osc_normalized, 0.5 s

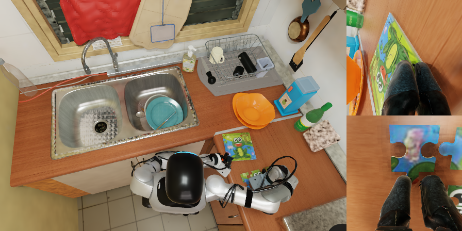R 58 -379 24, -21 16 -96, 94 30 -16, 12. L 186 -262 13, 22 -88 -43, -47 29 -83, 0. Camera -118 26 1010, 47 2 -88, 7 -100 2

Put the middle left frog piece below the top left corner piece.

[-0.001, -0.004, -0.034, 0.002, -0.003, -0.002, 0.81, 0.000, 0.000, 0.000, 0.000, 0.000, 0.000, 1.00]
